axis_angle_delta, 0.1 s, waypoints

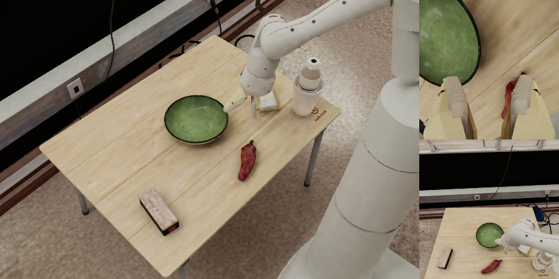R 446 -89 119, 18 25 -95, -74 -60 -30, 74. Camera -55 588 1027, 43 -46 -78, -73 -68 0

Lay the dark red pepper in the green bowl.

position: -3.4 2.3 -2.0; rotation: -0.61 0.73 -0.31 8.3; gripper: 7.4
